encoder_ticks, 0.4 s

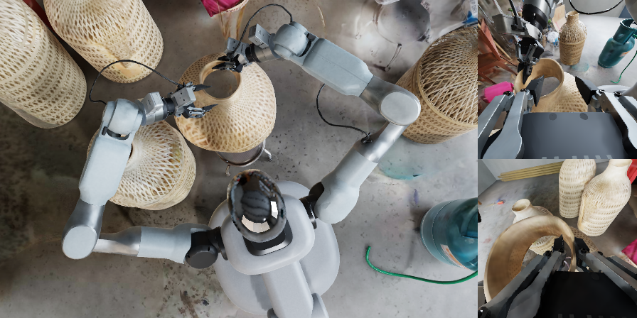R joints 76 44 -92 91 106 -36 -35, 545 -18 774, 28 77 -57, 90 -42 -14, 14. L joints 100 35 -98 -99 -86 31 55, 424 20 840, 11 -82 -56, -99 -5 -13, 58. Camera 6 -6 1963, 18 1 -98, -32 -94 -7
2908,2545,1007,3083,3252,1644,1655,14,3181,2448,929,922,1064,2404,2679,58

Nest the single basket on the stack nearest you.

2935,2555,972,3086,3270,1660,1650,0,3154,2459,961,926,1054,2394,2682,57
